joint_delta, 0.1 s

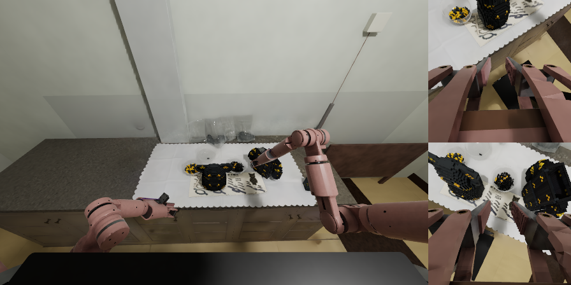R joints -65 95 100 -103 8 99 -13, 559 -214 277, 42 18 -89, 39 -92 0, 35. L joints -72 -112 149 -136 37 101 -10, 350 180 239, 41 -30 -86, -55 -84 4, 27. Torso joints 243. Base. Camera 58 0 873, 75 1 -66, 0 -100 -1

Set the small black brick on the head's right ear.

R500500500500500500500499 L500500500500500500500499 B510501501
